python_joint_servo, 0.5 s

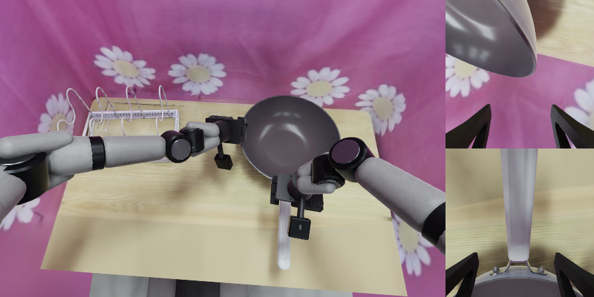R joints -61 80 -78 -112 -48 -48 -46, 277 -283 155, -8 1 -100, 17 99 0, 71. L joints -60 11 -87 -79 -74 7 -27, 511 -151 156, 63 -48 -61, 30 88 -38, 56. Camera 99 -111 820, 45 0 -90, 1 -100 0
right.servo_j([-1.072, 1.401, -1.359, -1.951, -0.832, -0.845, -0.803])
right.gripper.move(0.071)
left.servo_j([-1.045, 0.188, -1.526, -1.387, -1.289, 0.125, -0.477])
left.gripper.move(0.056)

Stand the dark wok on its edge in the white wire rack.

right.gripper.move(0.072)
left.servo_j([-0.927, 0.151, -1.463, -1.321, -1.435, 0.079, -0.530])
left.gripper.move(0.058)
